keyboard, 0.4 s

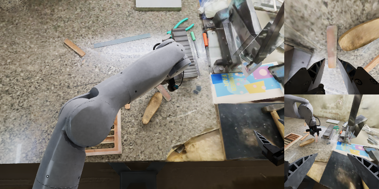R 361 554 99, -30 58 75, 92 -1 38, 82. L 66 765 332, -7 99 11, -83 1 -56, 34. Camera 787, 0 94 34, 100 0 0

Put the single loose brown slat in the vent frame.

L> f7 x25
